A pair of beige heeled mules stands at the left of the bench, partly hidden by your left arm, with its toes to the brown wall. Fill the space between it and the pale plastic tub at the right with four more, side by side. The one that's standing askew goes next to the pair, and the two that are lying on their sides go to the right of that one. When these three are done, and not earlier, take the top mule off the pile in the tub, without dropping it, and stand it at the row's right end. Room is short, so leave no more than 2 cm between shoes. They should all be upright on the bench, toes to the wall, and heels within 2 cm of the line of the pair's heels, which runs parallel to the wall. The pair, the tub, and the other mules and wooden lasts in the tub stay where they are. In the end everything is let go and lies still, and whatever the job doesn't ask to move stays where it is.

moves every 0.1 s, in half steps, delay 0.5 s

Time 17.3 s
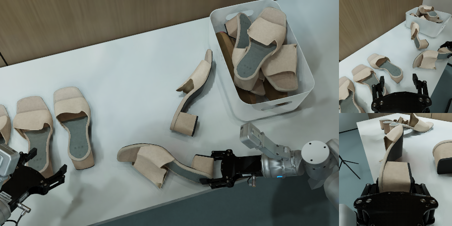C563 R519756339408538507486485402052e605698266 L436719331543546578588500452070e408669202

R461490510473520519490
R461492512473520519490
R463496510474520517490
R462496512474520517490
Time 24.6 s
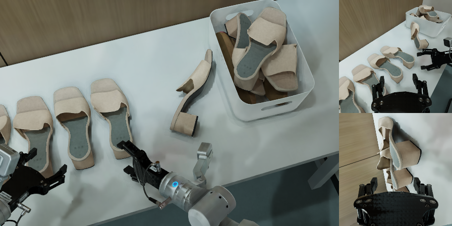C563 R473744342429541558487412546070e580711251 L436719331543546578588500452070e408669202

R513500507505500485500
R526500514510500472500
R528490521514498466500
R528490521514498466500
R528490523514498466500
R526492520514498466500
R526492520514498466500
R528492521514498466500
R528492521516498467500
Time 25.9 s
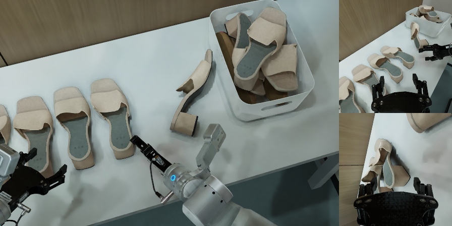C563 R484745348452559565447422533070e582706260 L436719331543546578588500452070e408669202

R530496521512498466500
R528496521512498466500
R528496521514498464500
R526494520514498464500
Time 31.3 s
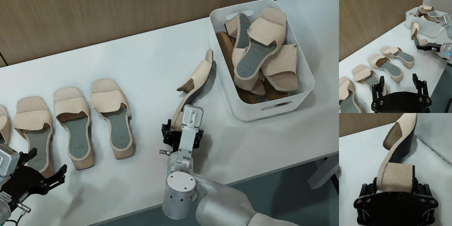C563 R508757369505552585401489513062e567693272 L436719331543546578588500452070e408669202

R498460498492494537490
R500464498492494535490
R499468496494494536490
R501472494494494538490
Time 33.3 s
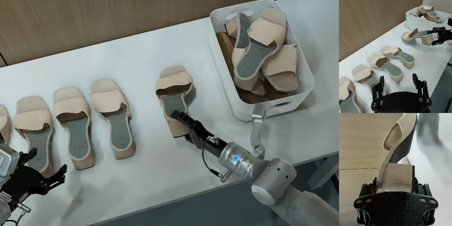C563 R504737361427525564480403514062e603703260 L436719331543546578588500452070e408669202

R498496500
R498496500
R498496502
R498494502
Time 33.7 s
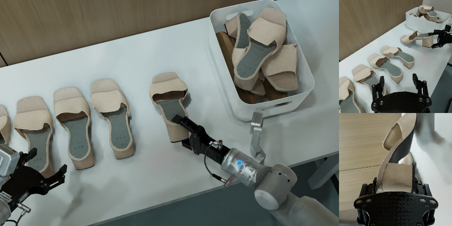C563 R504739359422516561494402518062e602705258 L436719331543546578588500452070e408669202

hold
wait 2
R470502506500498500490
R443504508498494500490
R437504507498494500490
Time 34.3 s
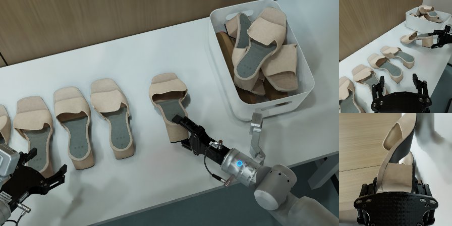C563 R503739359422515561495402518062e601705258 L436719331543546578588500452070e408669202

R457510507
R470518504500496498490
R484528500
R494530501
R498532500
R500530498
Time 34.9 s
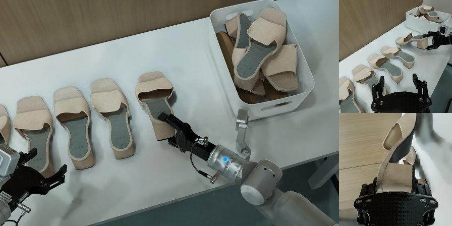C563 R494739360421515559495402519062e594704261 L436719331543546578588500452070e408669202

R503530497
R505532497
R504530499
R504530499
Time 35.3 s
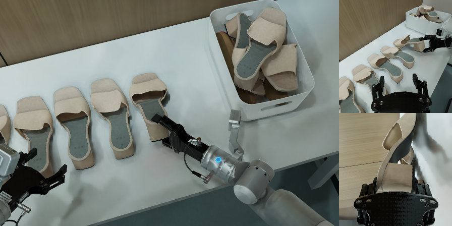C563 R491743361420515558495402518062e589704263 L436719331543546578588500452070e408669202

R505528497
R505522497
R505518497
R505516497
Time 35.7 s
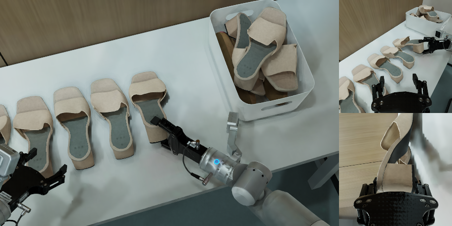C563 R491746361419514557495402518062e587703264 L436719331543546578588500452070e408669202

R505518497
R505518497
R505514497
R505512497
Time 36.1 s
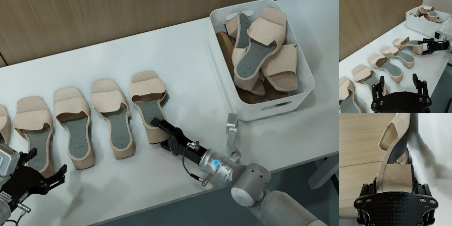C563 R491747361419514558495402518061e585703264 L436719331543546578588500452070e408669202

R504508499
R504506499
R504506499
R504504499
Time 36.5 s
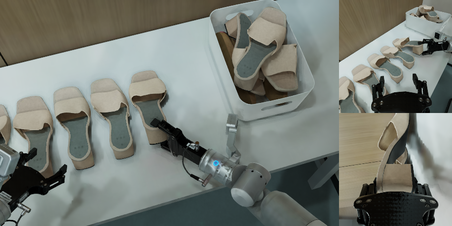C563 R491748361419515557495402518061e585703264 L436719331543546578588500452070e408669202

R502504500
hold
hold
hold
hold
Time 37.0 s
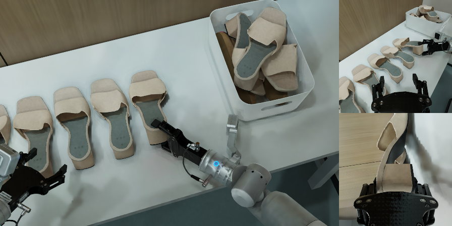C563 R491749361420515557494402518061e585703264 L436719331543546578588500452070e408669202

R500504502484502497514
R499510504471502494512
R501508506467500493509
R494500507468498495500
R498496491482500498500
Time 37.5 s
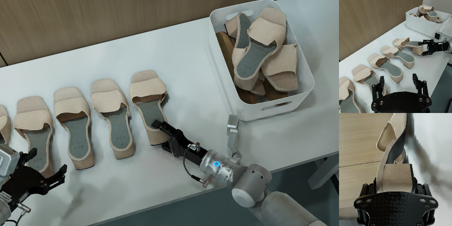C563 R491749361420516557494402518061e585703264 L436719331543546578588500452070e408669202

R501492476e507524469
R504492464e514530456
R503492460
R503480458
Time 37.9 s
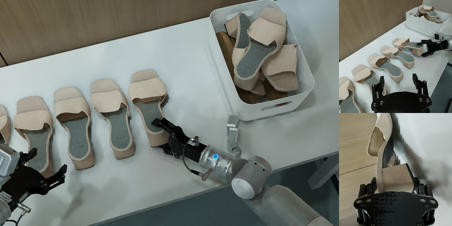C563 R492752361421531553489408538068e586703264 L436719331543546578588500452070e408669202

R507468459
R503446466
R499428475e516516465
R494442490505498505500e501510478
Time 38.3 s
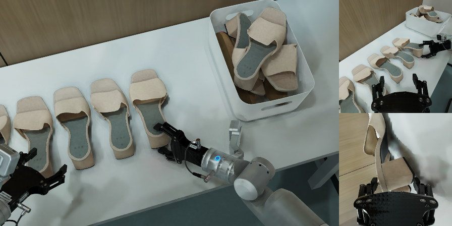C563 R493753357422535552488411543070e588706260 L436719331543546578588500452070e408669202

R492466498503500507500
R491478502
R491478504
R489478504
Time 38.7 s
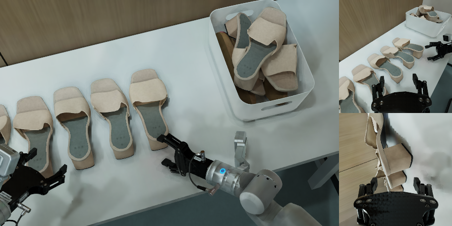C563 R495749348422537551486411544070e595709253 L436719331543546578588500452070e408669202

R489478504
R493482505
R497488503
R498494502
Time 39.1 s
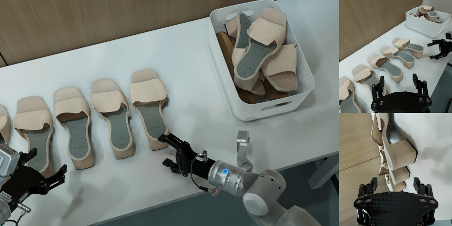C563 R496746347422537551487411544070e595710251 L436719331543546578588500452070e408669202

hold
hold
hold
hold
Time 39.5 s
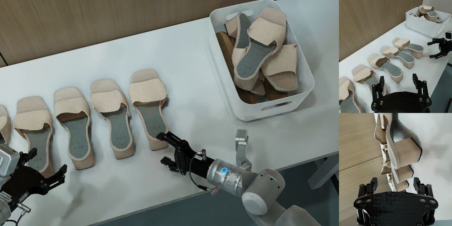C563 R495744348422535551488411543070e595710251 L436719331543546578588500452070e408669202

R516490512503500484500
R530480523506502471500
R537464535512504466500
R538466531510504465500
R538468531510504465500
R538468533510502463500
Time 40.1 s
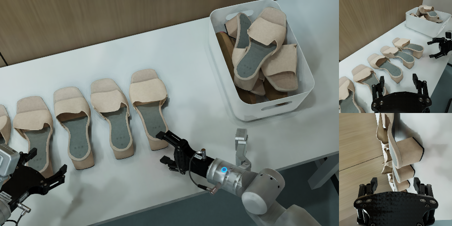C563 R495744348422536551487411543070e595710251 L436719331543546578588500452070e408669202

R536468533510502463500
R537466535512504466500
R538470533510504465500
R538474531510504465500
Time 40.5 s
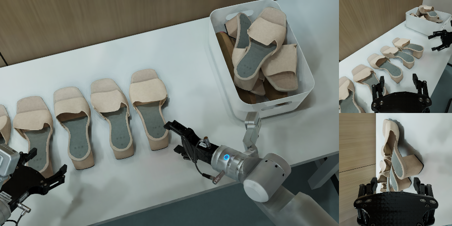C563 R502739353434551555467414539070e598707256 L436719331543546578588500452070e408669202

R538472533510502465500
R538476531508502465500
R540478533510504465500e486478528
R540482533510504463500e484480525
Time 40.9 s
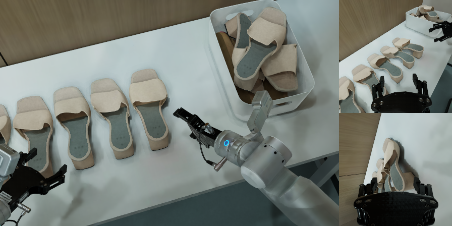C563 R510734359450563560446423535070e598702263 L436719331543546578588500452070e408669202

R534486530508504465500
R536484531508504465500
R538486531508502465500
R536486531508502465500
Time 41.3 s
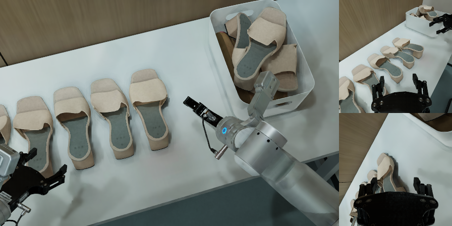C563 R517729366468569565429437532070e597697270 L436719331543546578588500452070e408669202

R538488531508504463500
R536490531508504463500
R536492531508504465500
R538492531508504465500
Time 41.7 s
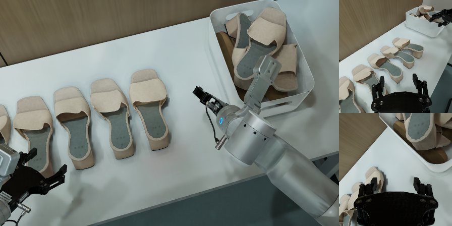C563 R525726372488571569416455531070e594692275 L436719331543546578588500452070e408669202

R535494528507502467500
R530496523506502473500
R525496518505502479500
R514498509503502486500
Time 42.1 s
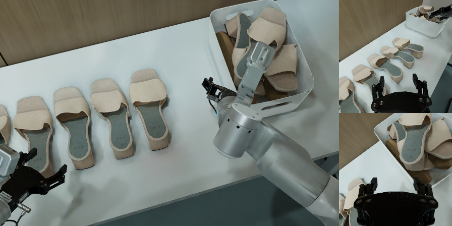C563 R533724378507568573408476531070e590688279 L436719331543546578588500452070e408669202

R512498509503502488500
R514498509503502488500
R516498510503502488500
R514498509503502488500
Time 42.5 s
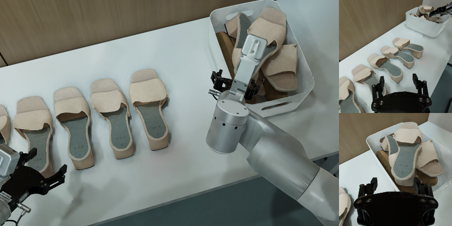C563 R539723383522561576405495531070e586684282 L436719331543546578588500452070e408669202

R514498509503502486500
R514498509503502486500
R509498506502500492500
R503498503e495508495
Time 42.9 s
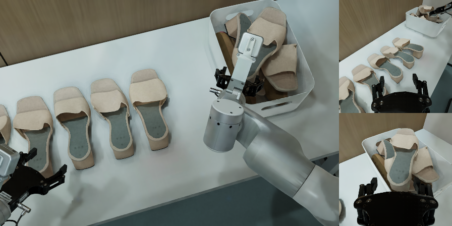C563 R542722385527557577405502532070e585683283 L436719331543546578588500452070e408669202

Re495510495
R498506498
R500504498
hold
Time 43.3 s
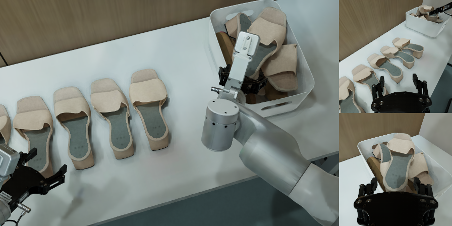C563 R544722386533554578406509533070e583682283 L436719331543546578588500452070e408669202

hold
hold
hold
hold
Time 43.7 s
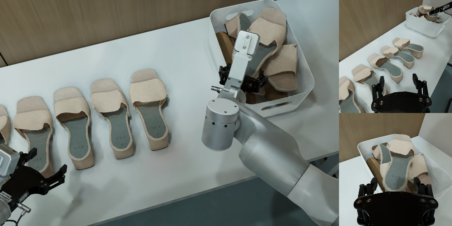C563 R544721387533553578406509533070e582683283 L436719331543546578588500452070e408669202

R507510514
R511518525
R513520525
R508514520
R507510516
R505508513500502500500
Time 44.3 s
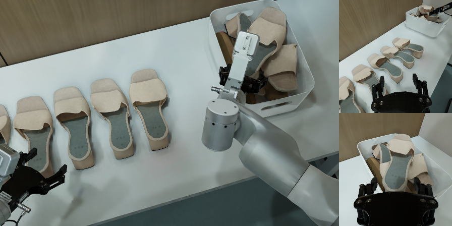C563 R544722387533553578406509533070e582683282 L436719331543546578588500452070e408669202

R503508513
R503506513
R504506511
R504506511
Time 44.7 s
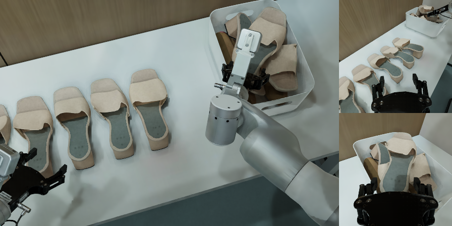C563 R546726391533553578406509533070e580682283 L436719331543546578588500452070e408669202

R501504506
hold
hold
hold
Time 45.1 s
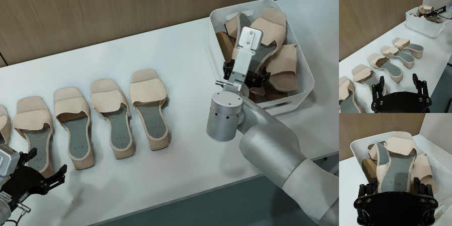C563 R548728394533554578406509534070e578681283 L436719331543546578588500452070e408669202

hold
R498498502502500500460
R500498502502500500460
R500500500500500500460
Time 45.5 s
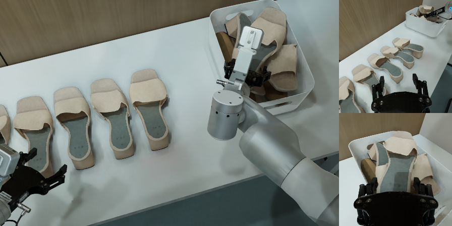C563 R548729395533554577406509534070e577681283 L436719331543546578588500452070e408669202

R500498500500500500460
R498456500500500500460
R498414500500500500460
R493394503502494502490
R488404497501490504490
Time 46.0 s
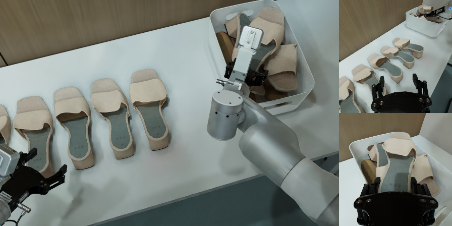C563 R548728395533553578406509534058e577681284 L436719331543546578588500452070e408669202

R482430490501486504490
R474448486501480504490e532510495
R466472476501474506490e539520488
R459488471498468508490
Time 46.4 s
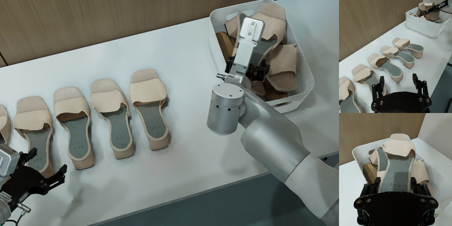C563 R547719394533554577406510533057e580679285 L436719331543546578588500452070e408669202

R456504468497466505490
R456508468499466506490
R452520465499464506490
R454526465499464506490
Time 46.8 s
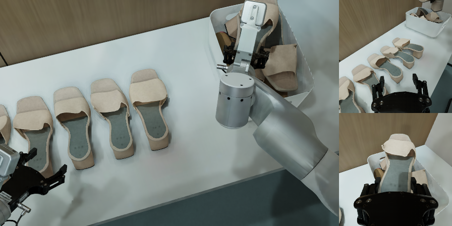C563 R542706392522555581403507521057e587678285 L436719331543546578588500452070e408669202

R460538469497466505490
R464548469499468506490
R480536481500480502490
R487542485500488502490
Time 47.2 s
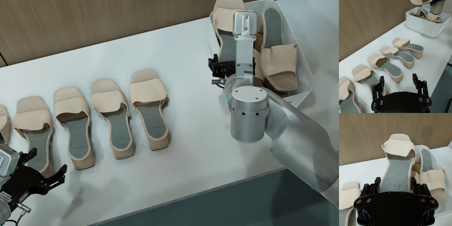C563 R532707385498557582400502496057e595681283 L436719331543546578588500452070e408669202

R482552488500486502490e505520487
R488558487498488502490
R493560492498492502490
R493562496
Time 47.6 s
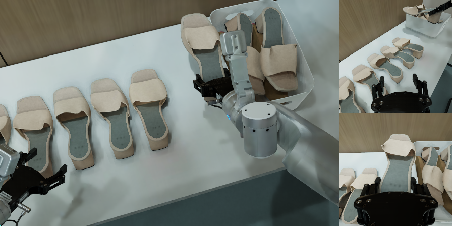C563 R523715379476558578404498472057e602683280 L436719331543546578588500452070e408669202

R497566495500498500490
R497554495
R500542500
R500536500
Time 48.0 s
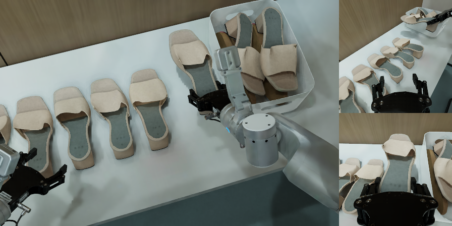C563 R520725376468558575407496464057e603686278 L436719331543546578588500452070e408669202

R500528500
R500522502
R500516502
R498512500
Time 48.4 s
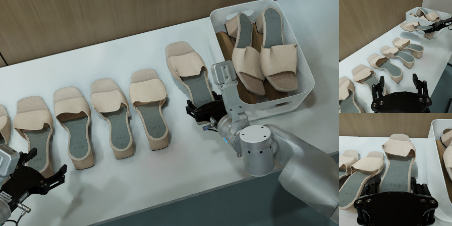C563 R519737376467558574408496462057e602688276 L436719331543546578588500452070e408669202

R500512500
R500512502
R500514502
R500508502
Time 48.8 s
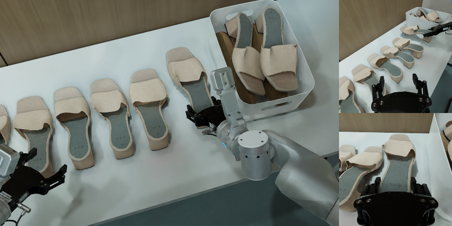C563 R519743376467558574408496462057e601690276 L436719331543546578588500452070e408669202

R498502500
R500496502
R500496502
R500496502
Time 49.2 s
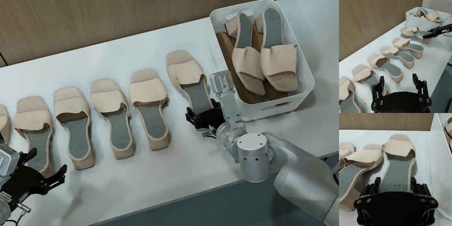C563 R519746376467558574408496462057e600690275 L436719331543546578588500452070e408669202

R500496502
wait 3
R491506496494502499490
R483514492490504498490
R479514491490504498490
R491512496494502499490
R496514499
R500516500
